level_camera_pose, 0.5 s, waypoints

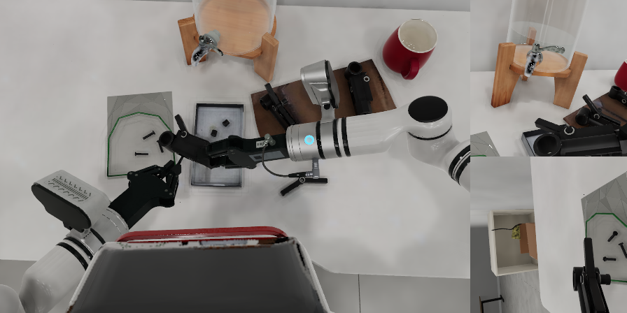R -41 654 198, -92 40 -3, 40 91 -9, 30. L -104 670 183, 52 48 70, 85 -23 -47, 7. Camera 796, 0 96 29, 100 0 0
R490663299408540497540591491030 L474667296552548570585477453007

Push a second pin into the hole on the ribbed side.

R490663299408540497540591491000 L475667297552548570585477453000
